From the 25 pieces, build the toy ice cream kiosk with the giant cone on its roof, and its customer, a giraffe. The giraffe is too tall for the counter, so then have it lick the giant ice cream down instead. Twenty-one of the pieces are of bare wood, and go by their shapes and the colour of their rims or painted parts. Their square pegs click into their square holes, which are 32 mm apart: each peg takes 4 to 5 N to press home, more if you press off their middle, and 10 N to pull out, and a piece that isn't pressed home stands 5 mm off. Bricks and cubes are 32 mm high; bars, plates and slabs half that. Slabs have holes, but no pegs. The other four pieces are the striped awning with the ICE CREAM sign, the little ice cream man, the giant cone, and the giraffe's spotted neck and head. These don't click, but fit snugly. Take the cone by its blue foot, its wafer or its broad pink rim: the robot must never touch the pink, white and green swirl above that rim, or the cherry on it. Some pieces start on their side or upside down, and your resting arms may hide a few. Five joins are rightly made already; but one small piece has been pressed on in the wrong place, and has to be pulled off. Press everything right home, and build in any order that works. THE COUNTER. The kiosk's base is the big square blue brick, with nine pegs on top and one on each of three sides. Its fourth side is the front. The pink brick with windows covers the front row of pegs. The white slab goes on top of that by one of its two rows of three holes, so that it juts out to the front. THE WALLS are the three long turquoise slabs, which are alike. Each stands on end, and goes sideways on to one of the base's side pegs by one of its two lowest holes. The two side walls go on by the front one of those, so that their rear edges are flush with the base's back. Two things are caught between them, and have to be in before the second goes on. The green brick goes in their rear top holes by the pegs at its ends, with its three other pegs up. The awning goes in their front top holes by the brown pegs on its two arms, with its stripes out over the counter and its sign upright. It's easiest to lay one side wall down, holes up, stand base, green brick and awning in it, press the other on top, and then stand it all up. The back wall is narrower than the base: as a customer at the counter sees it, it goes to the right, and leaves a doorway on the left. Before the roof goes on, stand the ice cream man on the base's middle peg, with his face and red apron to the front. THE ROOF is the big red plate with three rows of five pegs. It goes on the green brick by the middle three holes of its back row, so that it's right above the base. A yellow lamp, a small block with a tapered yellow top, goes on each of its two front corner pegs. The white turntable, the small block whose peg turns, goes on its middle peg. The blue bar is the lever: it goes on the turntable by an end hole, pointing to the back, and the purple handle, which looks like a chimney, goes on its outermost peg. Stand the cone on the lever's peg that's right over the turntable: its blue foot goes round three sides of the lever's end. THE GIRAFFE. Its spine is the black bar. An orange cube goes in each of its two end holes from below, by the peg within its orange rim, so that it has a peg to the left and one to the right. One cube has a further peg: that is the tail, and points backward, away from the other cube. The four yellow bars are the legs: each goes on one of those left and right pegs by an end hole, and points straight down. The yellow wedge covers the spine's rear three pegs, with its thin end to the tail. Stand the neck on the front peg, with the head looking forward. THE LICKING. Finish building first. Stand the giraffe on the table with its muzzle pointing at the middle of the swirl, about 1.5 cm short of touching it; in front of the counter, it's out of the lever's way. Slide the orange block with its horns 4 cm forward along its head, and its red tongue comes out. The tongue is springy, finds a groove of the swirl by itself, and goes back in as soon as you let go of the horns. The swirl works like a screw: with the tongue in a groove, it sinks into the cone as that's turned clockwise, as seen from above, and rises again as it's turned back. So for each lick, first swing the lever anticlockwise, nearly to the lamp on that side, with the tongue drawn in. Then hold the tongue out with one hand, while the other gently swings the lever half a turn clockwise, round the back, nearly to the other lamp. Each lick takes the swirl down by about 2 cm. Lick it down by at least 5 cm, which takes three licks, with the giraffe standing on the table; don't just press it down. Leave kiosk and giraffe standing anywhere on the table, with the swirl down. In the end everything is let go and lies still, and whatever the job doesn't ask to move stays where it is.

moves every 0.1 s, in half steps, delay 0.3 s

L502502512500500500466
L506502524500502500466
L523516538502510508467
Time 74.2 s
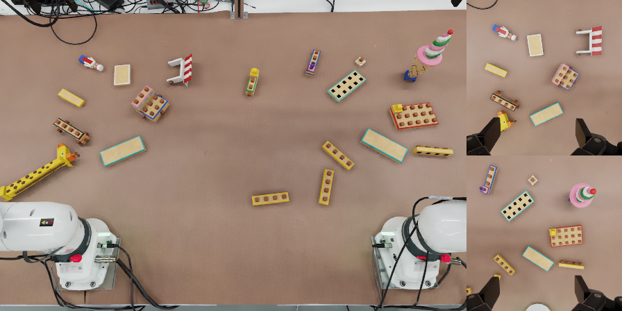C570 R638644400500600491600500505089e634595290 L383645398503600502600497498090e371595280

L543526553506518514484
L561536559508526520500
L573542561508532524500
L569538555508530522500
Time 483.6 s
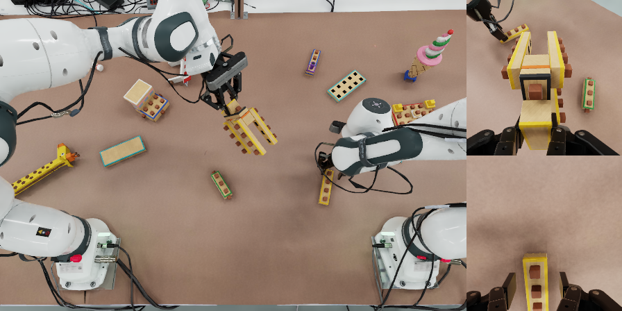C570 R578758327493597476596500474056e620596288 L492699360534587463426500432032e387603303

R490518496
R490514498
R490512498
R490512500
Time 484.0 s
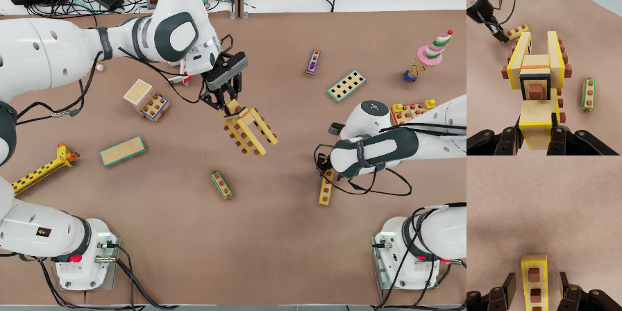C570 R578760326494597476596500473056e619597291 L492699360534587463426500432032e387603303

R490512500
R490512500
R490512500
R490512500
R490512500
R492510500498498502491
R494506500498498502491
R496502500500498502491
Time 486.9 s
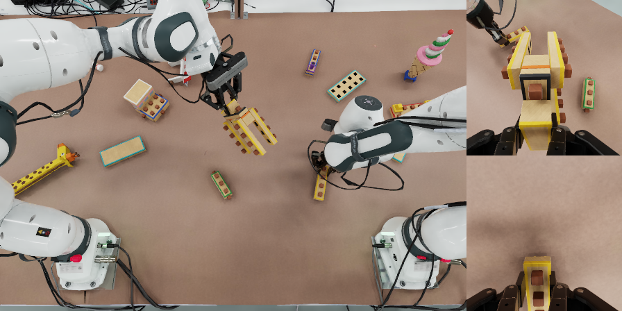C570 R569757331490596475597504477031e618598294 L492699360534587463426500432032e387603303

R467474541476474516490
R475474536474468524490
R477472534472468528490
R480472530473470532490
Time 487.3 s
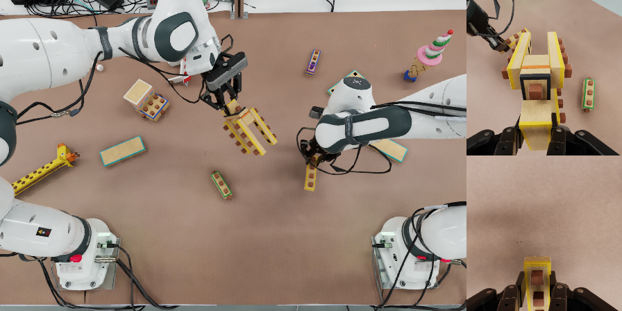C570 R560750337487594468599508485031e618599296 L492699360534587463426500432032e387603303

R480470526475470534490
R476470526477472538490
R474468526479472540490
R469468532479472540490
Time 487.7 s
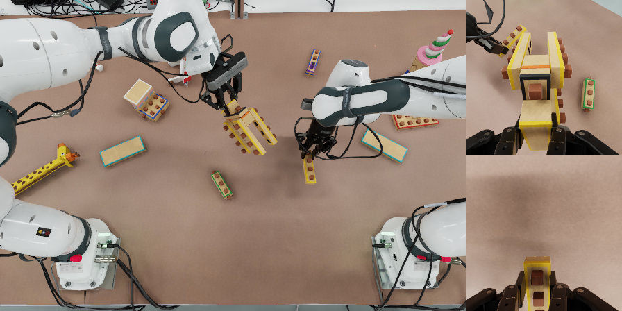C570 R555745340480587455597523501031e618601303 L492699360534587463426500432032e387603303

R465470537481474542490
R459470541483474542490
R457472545483476544490
R455472545485476544490
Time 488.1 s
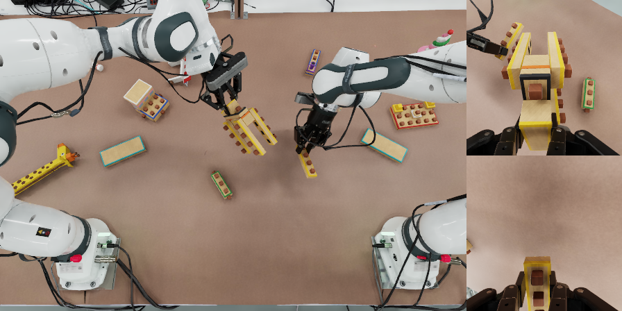C570 R550739343471578444589543513031e619603309 L492699360534587463426500432032e387603303

R455472547487478546490
R455472547489478548490
R455470547489478548490
R457470545489478548490
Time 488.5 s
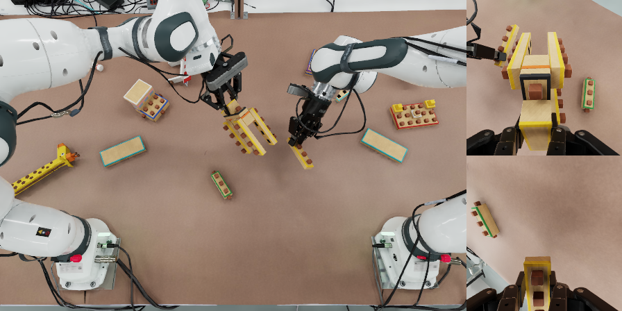C570 R542735348462567436575563521031e619608318 L492699360534587463426500432032e387603303

R457470547491480548490
R459472547493480548490
R461472547493482550490
R463472547493482550490
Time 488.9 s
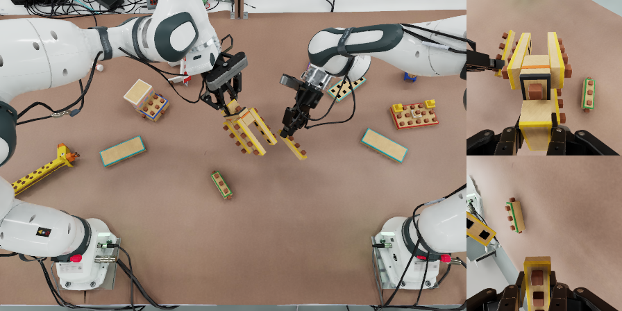C570 R534730353455555430554579528031e620615327 L492699360534587463426500432032e387603303

R463472547495482550490
R465472547495484550490
R465472547497484550490
R467472547497484552490
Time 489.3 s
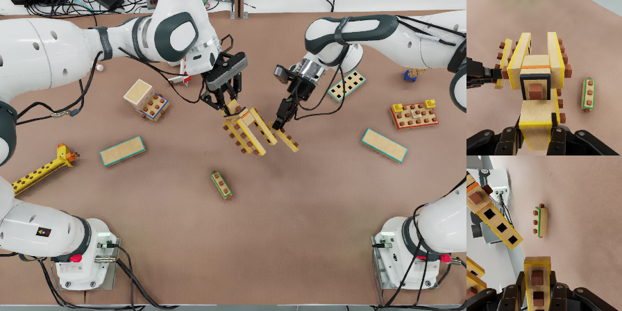C570 R526726358450543425530590532031e620623335 L492699360534587463426500432032e387603303

R467472547497484552490
R469474546499486552490
R473476546499488550490
R487484536497492536490
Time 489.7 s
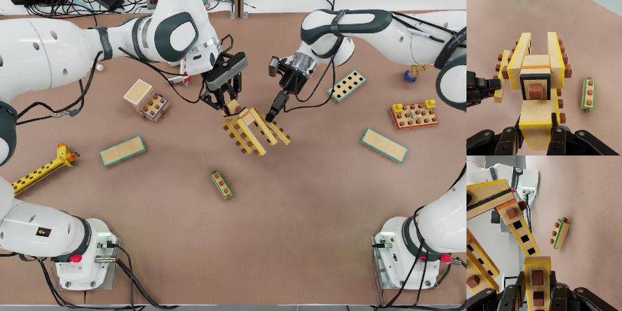C570 R519721363448531421503594535031e620632342 L492699360534587463426500432032e387603303

R493486532497492532490
R498488528497492532490
R500488524500492530490
R500492522500492526490
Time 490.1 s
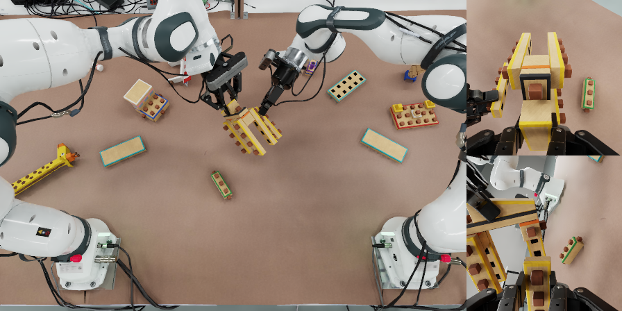C570 R513718367446521418481591536031e619642347 L492699360534587463426500432032e387603303

R500494520498494518490
R500498518498496510490
R500500516
R504502512
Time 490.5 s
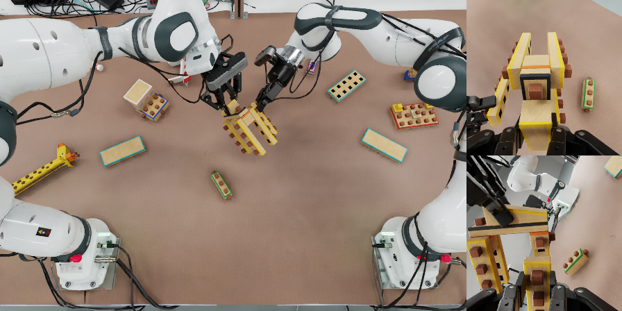C570 R510716369446514417466587537031e619648350 L492699360534587463426500432032e387603303

R506504506
R506504504
R508506502
R508508502
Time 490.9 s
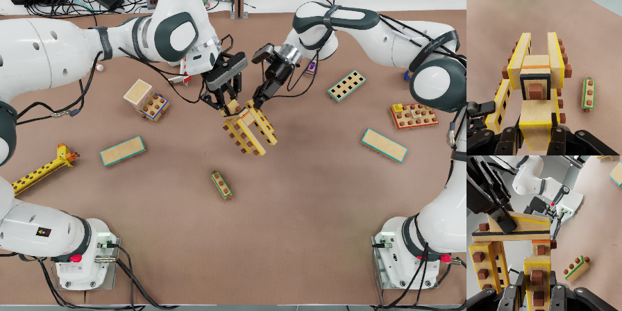C570 R508715370446513417464586537031e618650350 L492699360534587463426500432032e387603303

R512508504
R512508506
R514508506
R514508506
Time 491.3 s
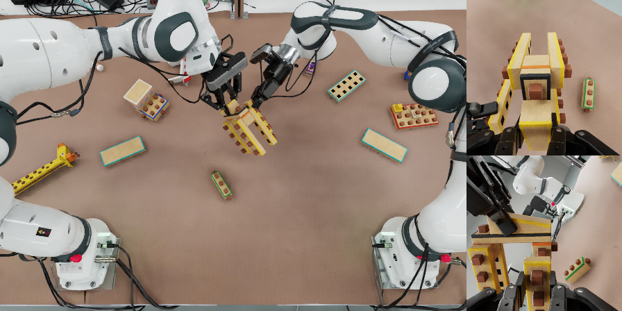C570 R507714369447513416463586537031e617650350 L492699360534587463426500432032e387603303

R514508506
R514508508
R514508508
R514508506
R514508506
R514506506
R514506506
R514506506
R514506506
R514506504
R514506504
R512504502
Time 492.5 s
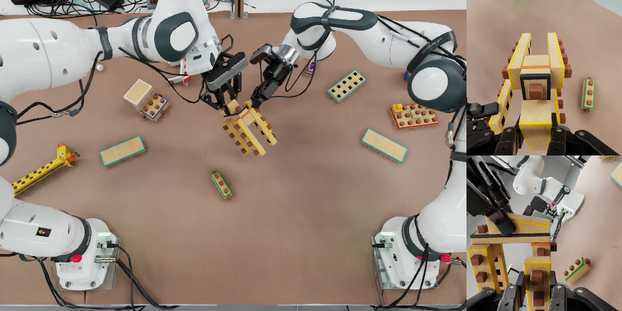C570 R507715369446512417463586536031e617651351 L492699360534587463426500432032e387603303

R510502500
R508502500
R506502498
R506502498
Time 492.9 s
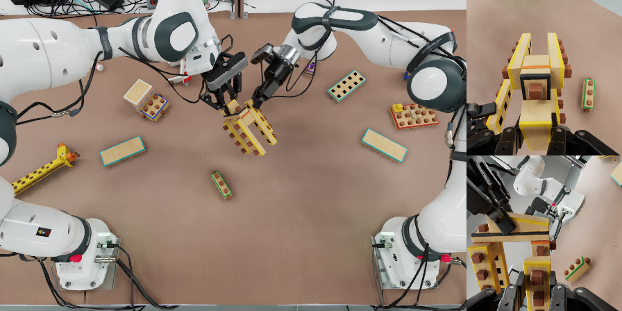C570 R508715370446511416463586535031e617652351 L492699360534587463426500432032e387603303

R504502494504498498490
R502504492506498498490
R494504484506498498490
R488504480506498498490
R484506476506498498490
R484510474506500498490
R486510476506500498490
R488510476506500498490
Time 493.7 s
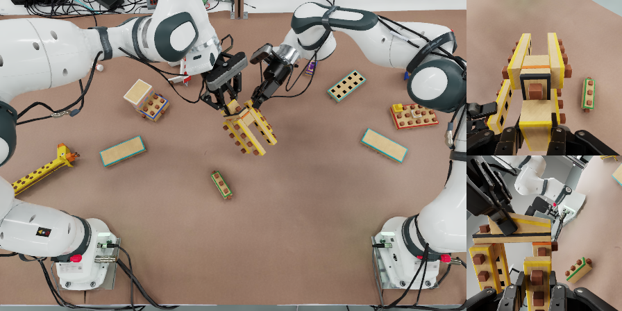C570 R507714369447511416462586535031e617652351 L492699360534587463426500432032e387603303

R488508478506500498490
R488508480508500498490
R490508482508500498490
R492508484508500498490
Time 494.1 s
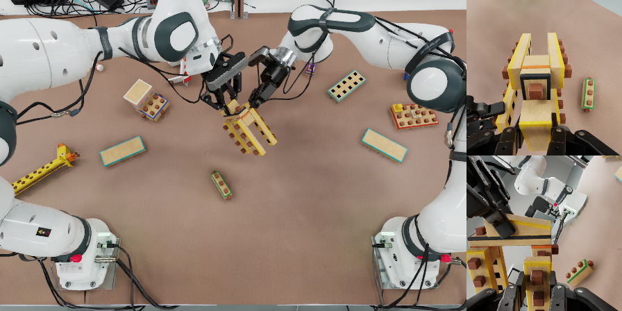C570 R505715367447511416462586535031e616651351 L492699360534587463426500432032e387603303

R496508486506500498490
R498506486506500498490
R498506488506502498490
R498506488506502498490
